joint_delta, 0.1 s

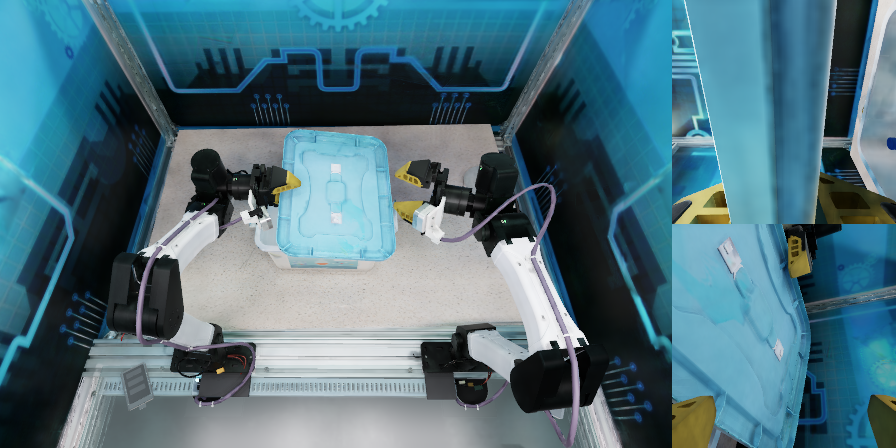R joints 6 62 57 -17 -63 -96, 270 -127 337, 33 93 -17, 27 8 96, 75. L joints -8 85 51 38 82 86, 305 92 302, 0 -100 0, -1 0 -100, 19. Camera -165 2 959, 50 0 -87, 0 -100 0

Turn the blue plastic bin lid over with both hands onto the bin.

R449541431713393470499 L500500500501500500494
